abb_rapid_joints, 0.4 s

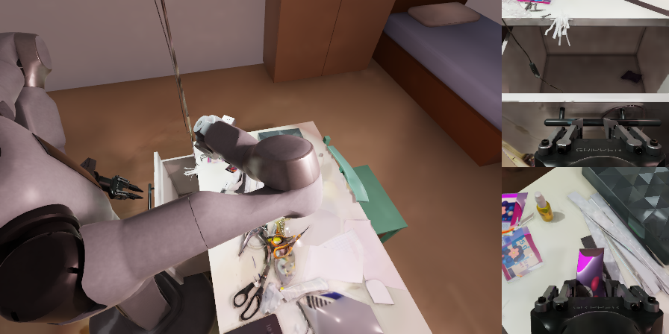R joints -153 -68 91 99 145 -16 54, 498 -20 490, 34 8 -94, 27 -96 2, 40. L joints -16 -28 150 -132 -54 -28 -52, 179 203 405, 53 -37 -77, -56 -83 1, 29. Camera 116 -453 1260, 44 40 -81, 67 -74 0
T_ROB_R: MoveAbsJ [-153.1,-68.5,91.4,99.5,145.3,-15.9,53.8], vmax, fine, tool0;
T_ROB_R: g_MoveTo 39.7;
T_ROB_L: MoveAbsJ [-15.9,-27.5,150.0,-131.8,-53.7,-27.8,-52.2], vmax, fine, tool0;
T_ROB_L: g_MoveTo 28.8;

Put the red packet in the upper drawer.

T_ROB_R: MoveAbsJ [-152.3,-69.3,89.1,107.5,142.4,-15.5,52.9], vmax, fine, tool0;
T_ROB_R: g_MoveTo 0.0;
T_ROB_L: MoveAbsJ [-0.7,-28.6,137.0,-122.5,-54.1,-29.4,-51.0], vmax, fine, tool0;
T_ROB_L: g_MoveTo 29.6;
